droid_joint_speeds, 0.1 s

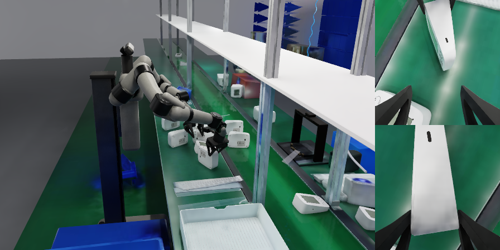R joints -44 60 -55 -98 -6 -9 -72, 411 -197 90, -18 28 -94, 87 49 -1, 49. L joints -35 48 -62 -131 40 45 -3, 351 -45 133, 25 -63 -73, -93 -36 -2, 56. Camera 73 -1745 820, 12 93 -34, 99 -13 0

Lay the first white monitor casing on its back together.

[0.01, -0.01, 0.00, 0.01, 0.01, 0.05, 0.03, 0.53, 0.04, -0.12, -0.10, 0.16, 0.00, -0.24, 0.16, 0.43]
